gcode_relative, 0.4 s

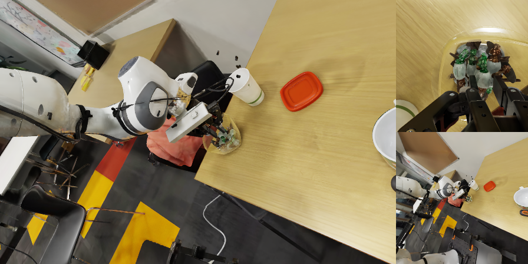R 558 38 65, -1 0 -100, -53 85 0, 26. Camera 229 -514 604, 37 71 -60, 26 -70 -67

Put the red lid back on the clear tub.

G91 G1 X-4.6 Y-0.4 Z20.8 A0.0 B0.0 C0.0 S35.2
